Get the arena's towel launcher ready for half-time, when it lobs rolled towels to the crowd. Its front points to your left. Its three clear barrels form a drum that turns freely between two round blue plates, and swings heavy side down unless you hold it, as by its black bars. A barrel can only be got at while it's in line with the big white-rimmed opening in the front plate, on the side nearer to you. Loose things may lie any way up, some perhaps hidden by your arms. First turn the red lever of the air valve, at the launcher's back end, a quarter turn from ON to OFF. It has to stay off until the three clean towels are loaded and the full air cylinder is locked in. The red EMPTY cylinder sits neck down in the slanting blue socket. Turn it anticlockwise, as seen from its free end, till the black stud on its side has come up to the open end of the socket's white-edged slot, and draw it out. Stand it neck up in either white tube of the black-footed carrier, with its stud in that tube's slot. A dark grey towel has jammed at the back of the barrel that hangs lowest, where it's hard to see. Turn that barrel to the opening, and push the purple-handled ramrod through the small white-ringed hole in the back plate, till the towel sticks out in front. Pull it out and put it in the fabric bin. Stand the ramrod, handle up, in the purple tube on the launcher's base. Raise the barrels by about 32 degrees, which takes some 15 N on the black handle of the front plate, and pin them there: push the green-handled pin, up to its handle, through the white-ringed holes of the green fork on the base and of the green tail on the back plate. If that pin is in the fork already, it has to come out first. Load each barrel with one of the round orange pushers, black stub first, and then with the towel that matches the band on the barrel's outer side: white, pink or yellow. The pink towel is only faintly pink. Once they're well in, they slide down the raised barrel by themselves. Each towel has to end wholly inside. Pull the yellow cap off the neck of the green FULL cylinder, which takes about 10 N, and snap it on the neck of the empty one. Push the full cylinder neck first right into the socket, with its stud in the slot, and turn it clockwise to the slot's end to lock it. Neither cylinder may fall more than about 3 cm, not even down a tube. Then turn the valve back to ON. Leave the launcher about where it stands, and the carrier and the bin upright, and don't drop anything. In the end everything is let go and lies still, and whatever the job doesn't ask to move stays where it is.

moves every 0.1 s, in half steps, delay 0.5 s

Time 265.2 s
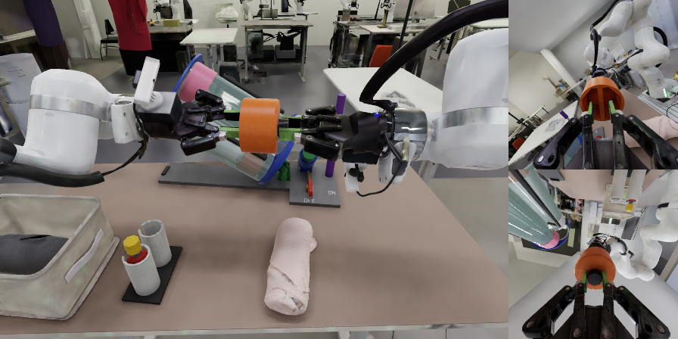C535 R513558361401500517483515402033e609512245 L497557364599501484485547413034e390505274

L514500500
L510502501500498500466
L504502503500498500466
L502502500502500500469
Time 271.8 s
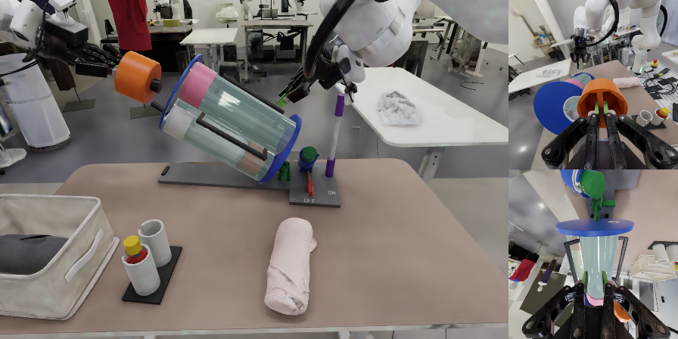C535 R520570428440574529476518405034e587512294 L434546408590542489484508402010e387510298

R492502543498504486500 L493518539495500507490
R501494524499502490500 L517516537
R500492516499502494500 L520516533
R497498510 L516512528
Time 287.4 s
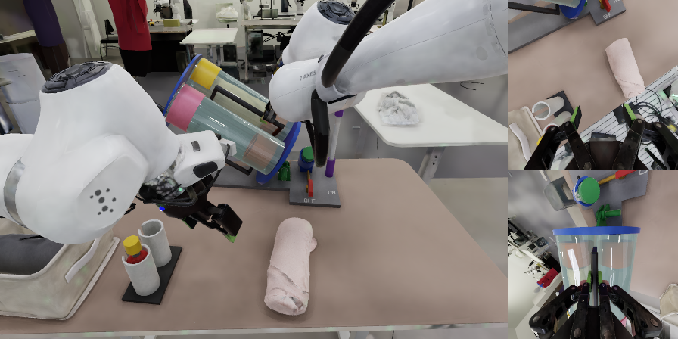C535 R510582425471578555462543418015e583511289 L484601339527592528587490451086e396516230

L546530488497486506500
L565536485497486510500
L541522497497490506500
L531520496497492506500
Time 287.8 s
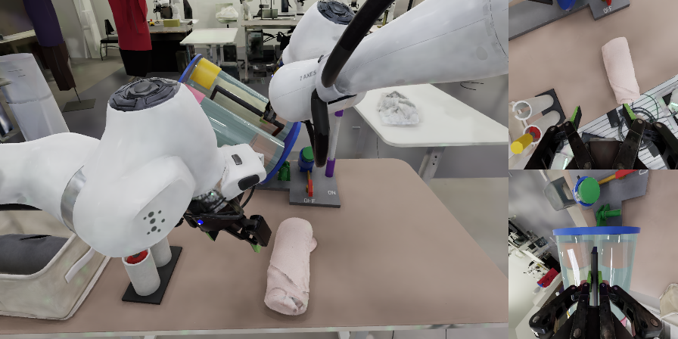C535 R510582425471578555462543418015e583511289 L494607337520594528591493459086e404515235

L529522492497492506500
L536524491497492506500
L526516500497494504500
L518514498497494504500
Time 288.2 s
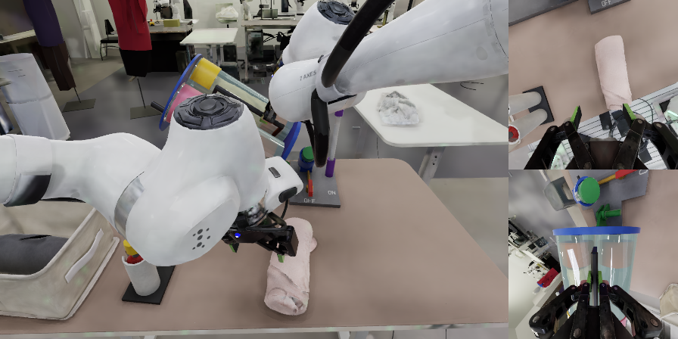C535 R510582425471578555462543418015e583511289 L504612334514595527594495468086e412514240

L515514494
L508510497
L504508499500498502500
L508508501
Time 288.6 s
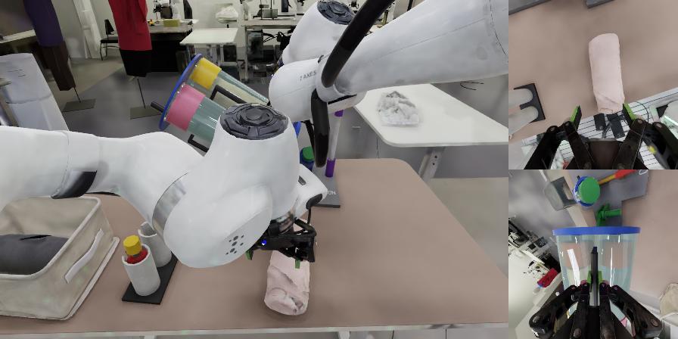C535 R510582425471578555462543418015e583511289 L511615333510596526596497473086e418515244

L510510497499496504500
L510512499
L508510499
L502508500
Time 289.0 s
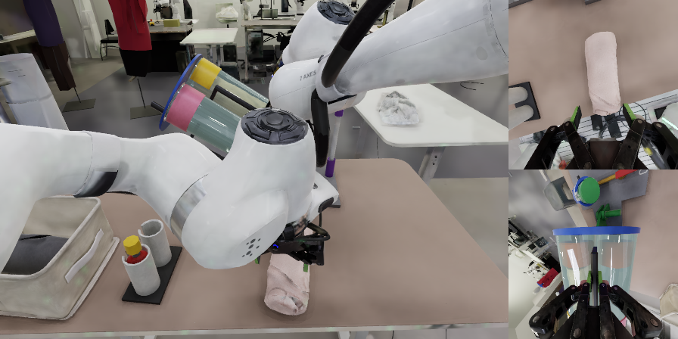C535 R510582425471578555462543418015e583511289 L514617332508596525597498475086e421516245

L498506502
L496504501
L496504501
L496504499
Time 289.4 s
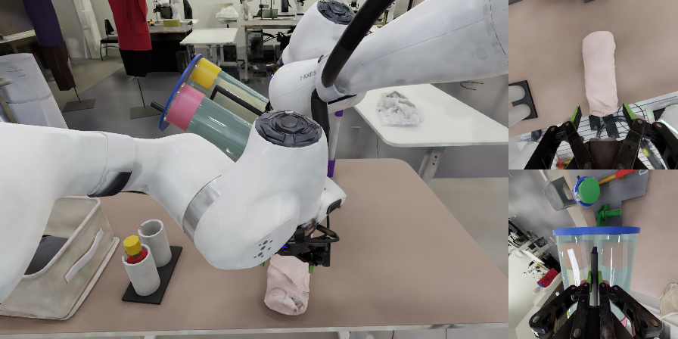C535 R510582425471578555462543418015e583511289 L517618331507597525597499477086e423516246

L496504499
L498504500
hold
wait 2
L501508504
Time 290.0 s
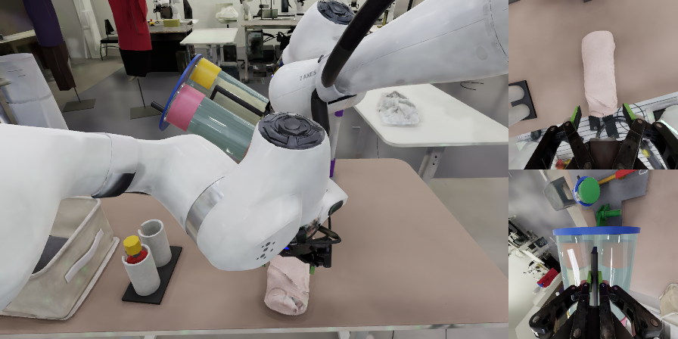C535 R510582425471578555462543418015e583511289 L517618331506597525597499477086e424517246

L503516508
L506532515498502500500
L508544517498504502500
L508548515
L509538511
L507530507
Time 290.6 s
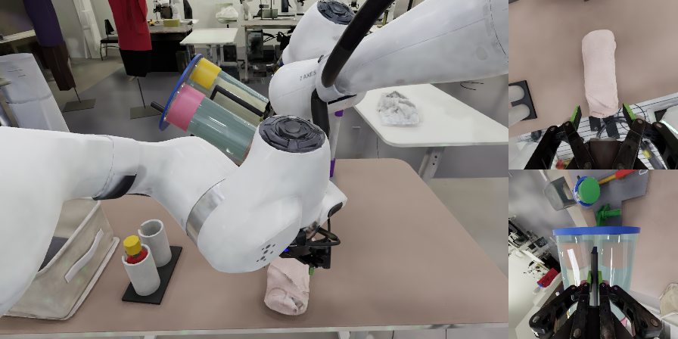C535 R510582425471578555462543418015e583511289 L517620332506597525597500477086e424517247

L505524507
L505518505
L503514504
L504514503
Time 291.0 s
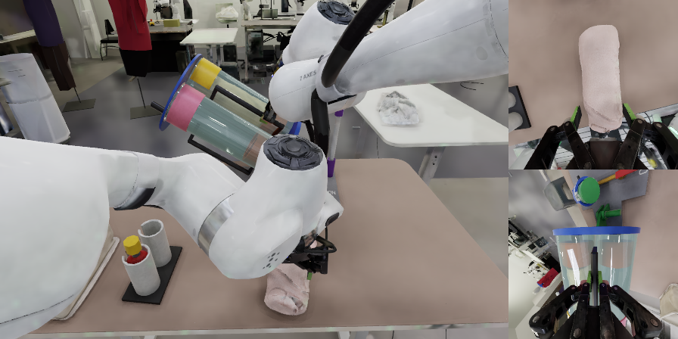C535 R510582425471578555462543418015e583511289 L517628335505597524597501476086e429519250

L503514504
L504508503
L504508503
L504510503
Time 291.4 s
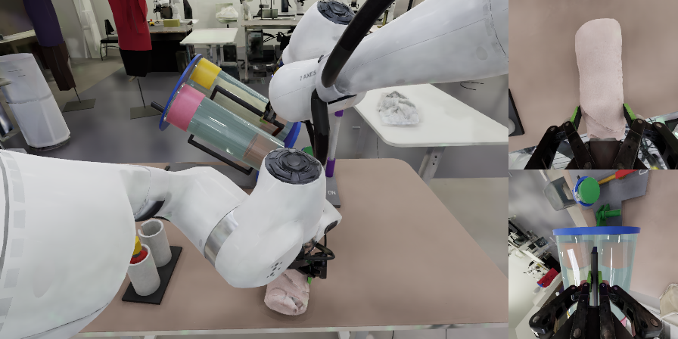C535 R510582425471578555462543418015e583511289 L518633336505597524597501476086e433521251

L504508503
L504502501500502498460
L504498499500502498460
L500498498500500500460
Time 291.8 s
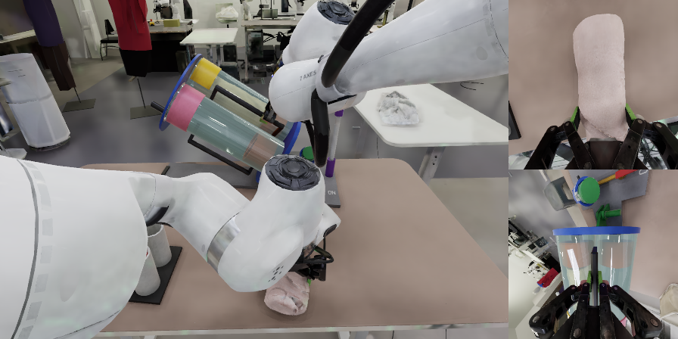C535 R510582425471578555462543418015e583511289 L518636337505597524597501476086e434522251

L498500498500500500460
L498500498500500500460
L498500498500500500460
L498500498500500500460
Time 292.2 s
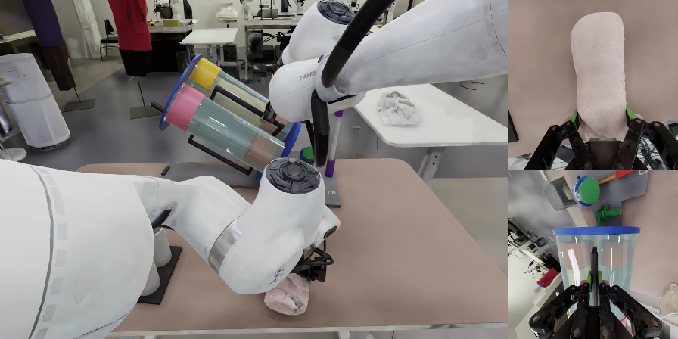C535 R510582425471578555462543418015e583511289 L518637337506597525597500476079e435522251

hold
hold
hold
hold
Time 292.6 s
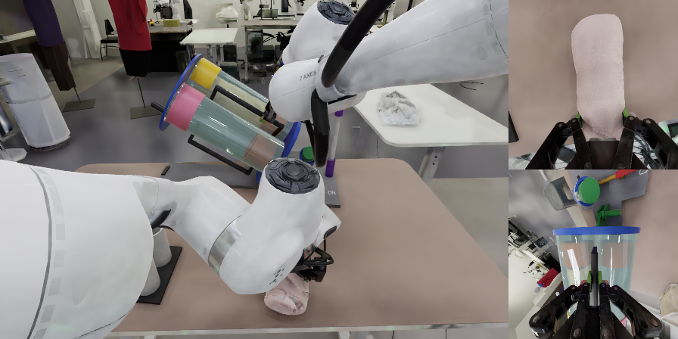C535 R510582425471578555462543418015e583511289 L518637337506597525597500476070e435522251

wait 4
L500492500
L500484500
L490464503
L479448507
L458448511500504502490
L444458513501506504490
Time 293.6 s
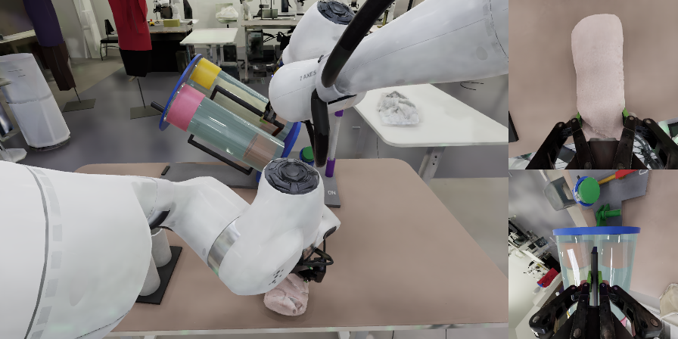C535 R510582425471578555462543418015e583511289 L518637337506597525597500476070e435522251

L444466513
L446464513502504502490
L444464515502506502490
L439462516502506502490
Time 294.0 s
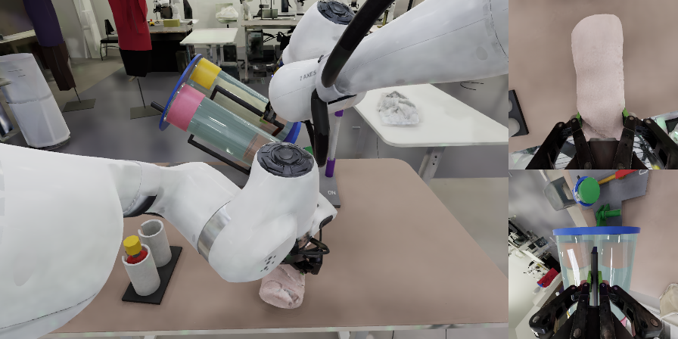C535 R510582425471578555462543418015e583511289 L515630338506597525597501475070e430519250

L460472509
L450458513503510504490
L430440523505516509490
L415420531508522513490
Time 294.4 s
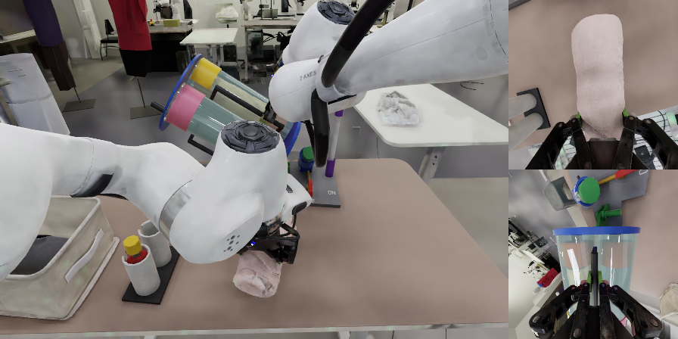C535 R510582425471578555462543418015e583511289 L503623340504597525596503472070e421515249

L426418526510528517490
L430418527509530519490
L425420530507530519490
L425422530508530517490
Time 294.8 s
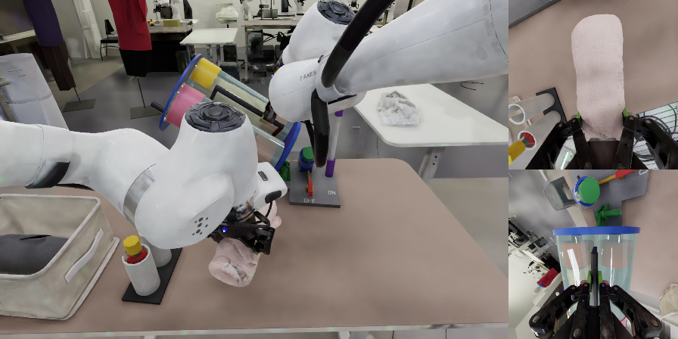C535 R510582425471578555462543418015e583511289 L491617343503597526594506466070e414514244

L424424528508532517490
L427424531510530517490
L432426537508526517490
L443422547508524515490
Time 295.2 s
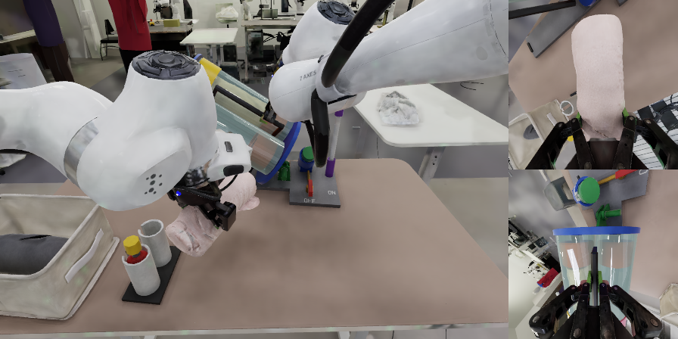C535 R510582425471578555462543418015e583511289 L474601349496595532583521448070e406515235

L448416554506522513490
L452412556506522513490
L454414556506522513490
L456412559506520513490
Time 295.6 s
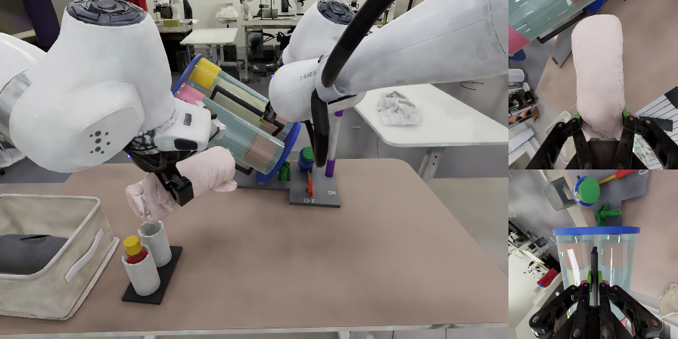C535 R510582425471578555462543418015e583511289 L458587355491592538566534433070e401517230

L454410558506520513490
L456406559506520513490
L456404557506522513490
L456402557506522515490
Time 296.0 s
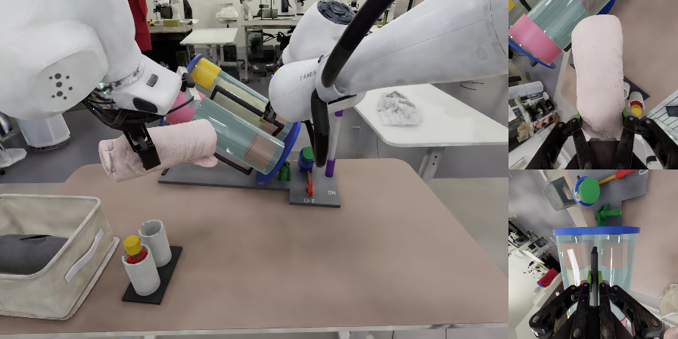C535 R510582425471578555462543418015e583511289 L447571366489589544549543425070e399516231

L456402557506520513490
L454416560506522513490
L451430564506524515490
L453462562506522515490
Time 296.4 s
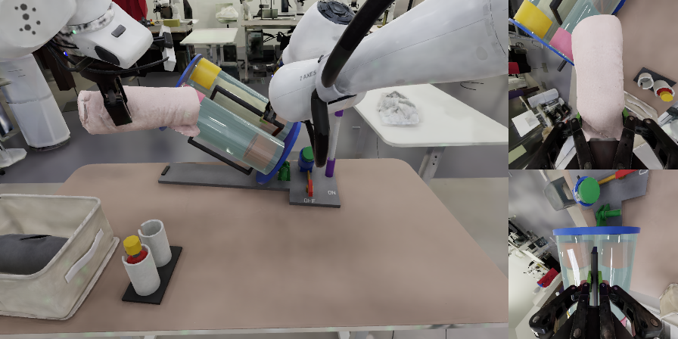C535 R510582425471578555462543418015e583511289 L438554378488586550533551420070e397513237

L458484559506520513490
L463494551509520511490
L459496553509520511490
L459500553507520511490
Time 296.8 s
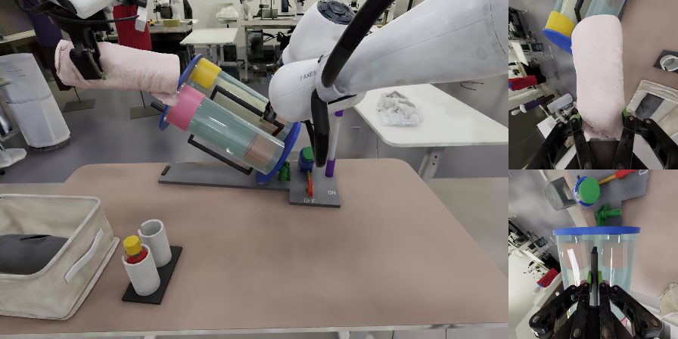C535 R510582425471578555462543418015e583511289 L428537390488583555513556418070e395509244

L456504559507520511490
L475496535507512507490
L474496531507512507490
L468496540507518511490
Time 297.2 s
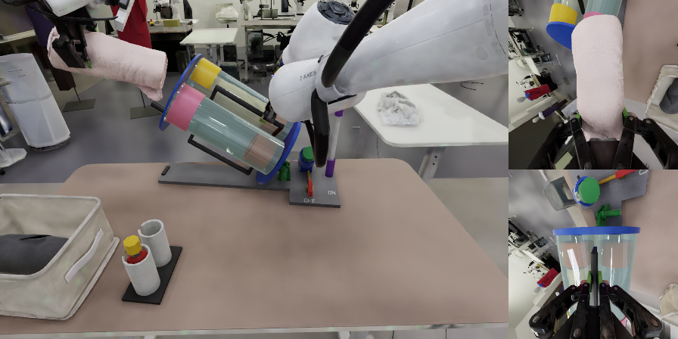C535 R510582425471578555462543418015e583511289 L419535402489580560495559420070e394507251

L450504560508522513490
L473500539505512507490
L479496534505512507490
L472494543507518511490
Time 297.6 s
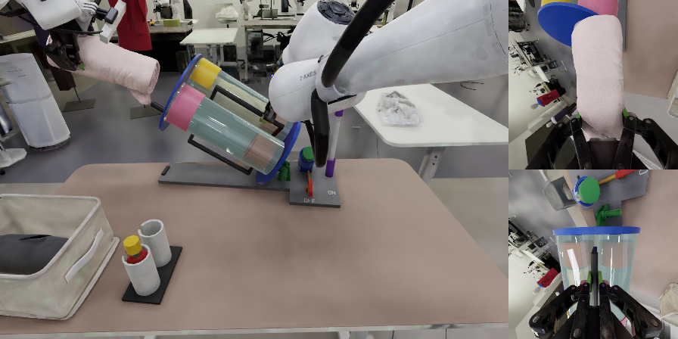C535 R510582425471578555462543418015e583511289 L412538412491577563481561423070e392506256

L464502556507516509490
L493508552505512505490
L515500538503508504490
L510498530504504503490
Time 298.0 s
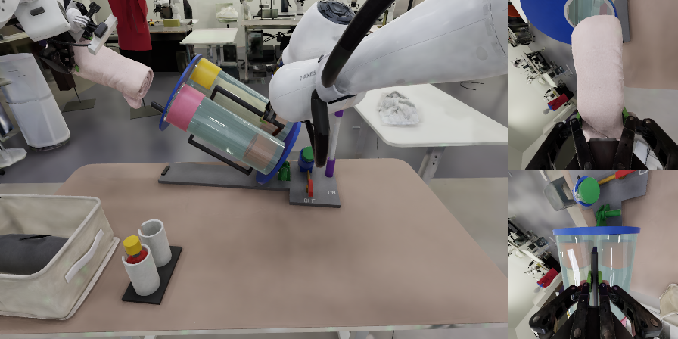C535 R510582425471578555462543418015e583511289 L406541421493574566467561428070e390505262

L507498525
L514494518
L516492514
L510492515
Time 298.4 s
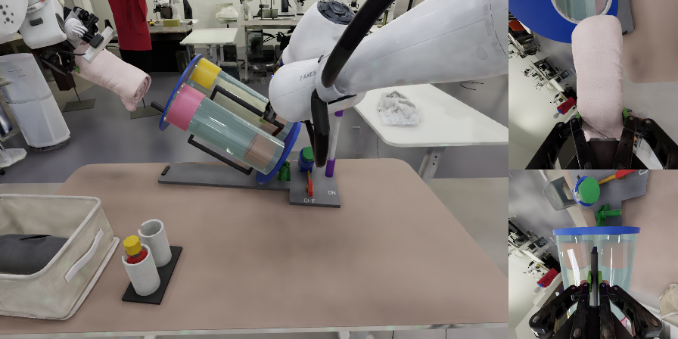C535 R510582425471578555462543418015e583511289 L403544430496572569456561434070e389505269

L504492513
L505490511
L507490509
L507490511
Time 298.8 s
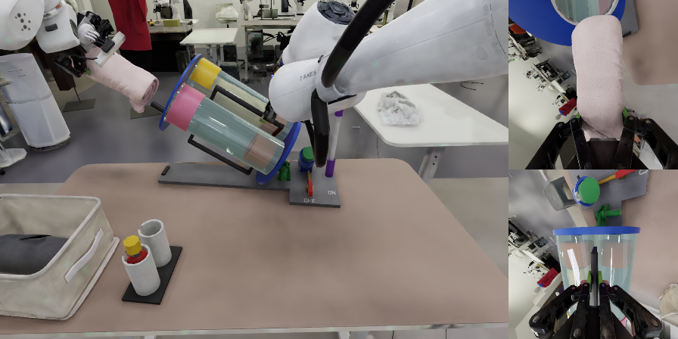C535 R510582425471578555462543418015e583511289 L406547434496572569455561434070e390505273

L505492511
L501488508
L495486505
L496484503
